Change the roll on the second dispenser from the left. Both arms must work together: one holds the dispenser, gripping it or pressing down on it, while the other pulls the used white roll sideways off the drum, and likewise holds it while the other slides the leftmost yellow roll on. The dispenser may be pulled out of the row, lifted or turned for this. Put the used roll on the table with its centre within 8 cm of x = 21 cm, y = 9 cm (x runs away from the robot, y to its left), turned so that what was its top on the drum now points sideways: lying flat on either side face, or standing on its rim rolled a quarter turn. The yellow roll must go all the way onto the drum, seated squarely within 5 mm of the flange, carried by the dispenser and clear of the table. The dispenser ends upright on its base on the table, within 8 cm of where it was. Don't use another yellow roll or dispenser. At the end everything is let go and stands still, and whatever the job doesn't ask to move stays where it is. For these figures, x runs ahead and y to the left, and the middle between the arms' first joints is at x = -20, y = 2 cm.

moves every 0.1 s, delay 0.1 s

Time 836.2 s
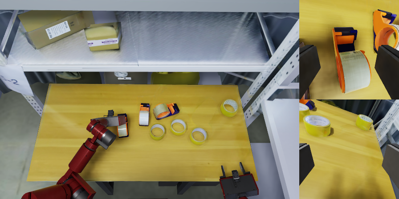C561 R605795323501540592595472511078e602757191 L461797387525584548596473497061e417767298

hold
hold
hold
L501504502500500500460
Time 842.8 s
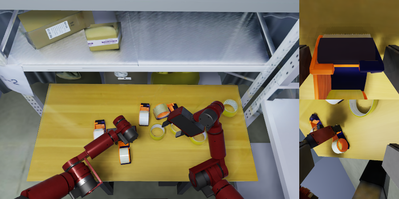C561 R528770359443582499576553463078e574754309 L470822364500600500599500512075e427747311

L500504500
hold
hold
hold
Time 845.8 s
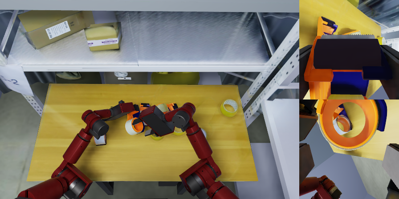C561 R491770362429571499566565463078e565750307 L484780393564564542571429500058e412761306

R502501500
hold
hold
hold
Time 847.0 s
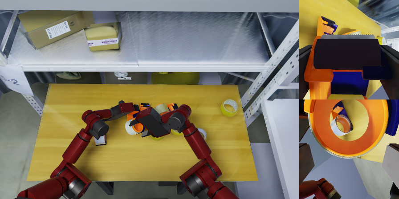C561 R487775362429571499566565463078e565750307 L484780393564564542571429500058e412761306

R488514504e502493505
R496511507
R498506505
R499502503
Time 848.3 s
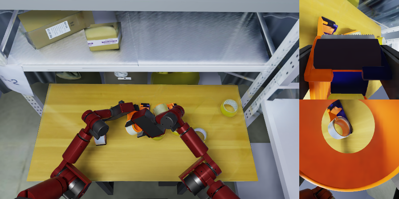C561 R483781364430571499566565463077e565748308 L484780393564564543571429500058e412761306

R500500500500500500494
R504496500500500500494
R507493500500500500504
R514486501
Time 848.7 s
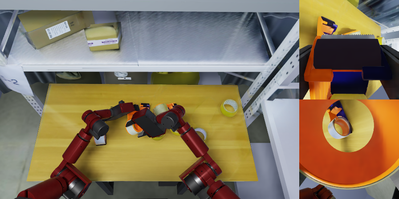C561 R484780364430571499567565463077e565748308 L484780393564564543570429500058e412761306

R520480501
R522477501
R523476501
R519485483502499497500e514509499
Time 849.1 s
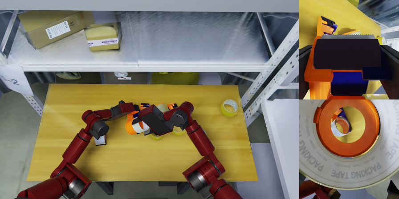C561 R492772364430571498567564463077e569749309 L484780393564564542571429500058e412761306

R514494465504497494500e509519490
R508507453504496491500
R501513446505496490500
R496527453507493487500
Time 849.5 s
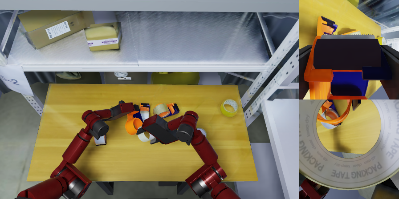C561 R498771348439579500575558469077e571756305 L484780393564564542571429500058e412761306

R493540463507491484500
R491549484507492483500
R489554502508492483500
R490553508508492483500e491491502
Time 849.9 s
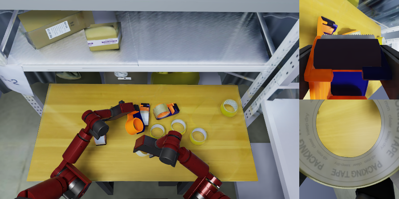C561 R495786337456590504588544483077e568761298 L484780393564564542571429500058e412761306

R491552509507492484500e486488502
R494545510507494485500
R493537507506495488500
R495529503503496493500
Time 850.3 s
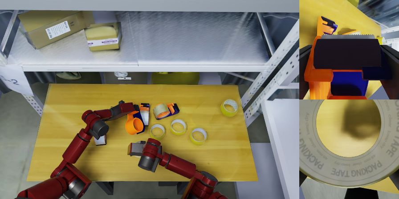C561 R491810341480597512598520499076e561756297 L484780393564564542571429500058e412761306

R498523501501498496500
R499516500
R500509499e503499504
R500504499e505499505
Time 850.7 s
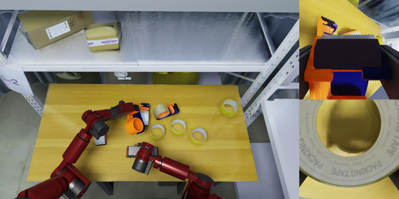C561 R490819342485598513599515502076e557754295 L484780393564564542571429500058e412761306

R502501502
hold
hold
R499498495500501500514
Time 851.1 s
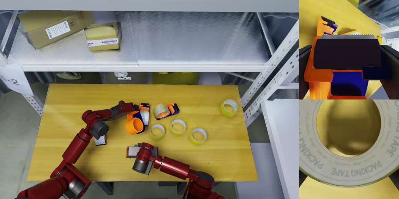C561 R490820342485598513599515502076e558754296 L484780393564564543571429500058e412761306

R497497490
R499482490
R502467493
R519469503500504500500
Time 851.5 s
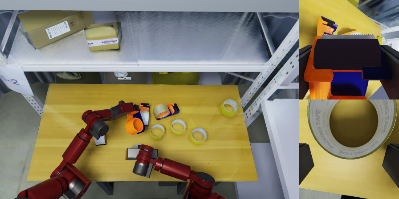C561 R490814338486598513599514501079e559755297 L484780393564564543571429500058e412761306

R536474511501508498500e525503516
R548487519501513496500e528505514
R555498524501517495500
R548501533501519495500
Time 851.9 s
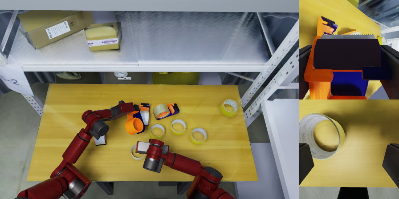C561 R507806344492598516598510486079e567755302 L484780393564564543571429500058e412761306

R539501542501519494500
R527500543501516495460
R516499542501513496460
R511498534501510496461
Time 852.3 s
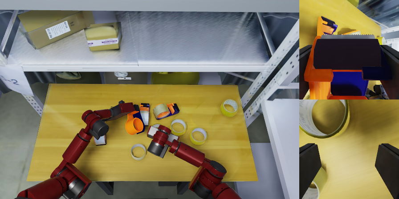C561 R522807361504598517592503460053e569751307 L484780393564564543571429500058e412761306

R508497527501508497479
R504498518500505498493
R502498510500502499500
R501499504
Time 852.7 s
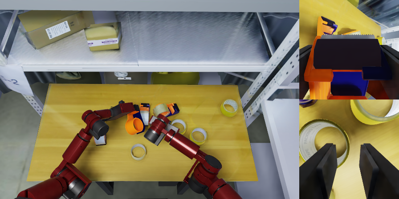C561 R525806372510598517587500451025e563742309 L484780393564564543571429500058e412761306

hold
hold
hold
R500504500
R500508501
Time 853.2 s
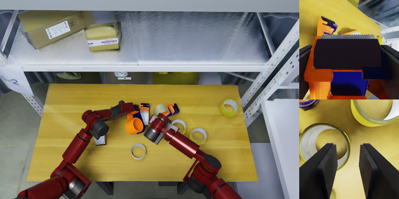C561 R525806372510598517587500451024e562741309 L484780393564564543571429500058e412761306

R500516500
R499522500
R500520499
R500517498
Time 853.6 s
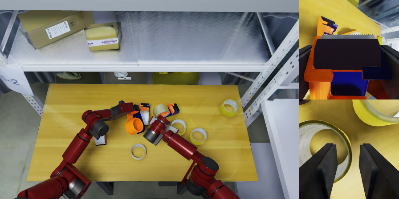C561 R525814373510598517587500451024e559741307 L484780393564564543571429500058e412761306

R500512499
R500507499
R499503499
hold
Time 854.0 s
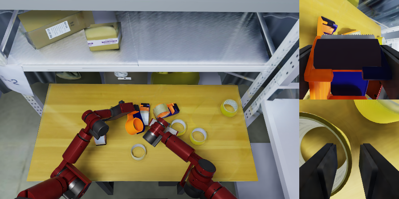C561 R525818373510598517587500451024e557741305 L484780393564564543571429500058e412761306

hold
hold
R500500500500501500476
R500500500500501500476
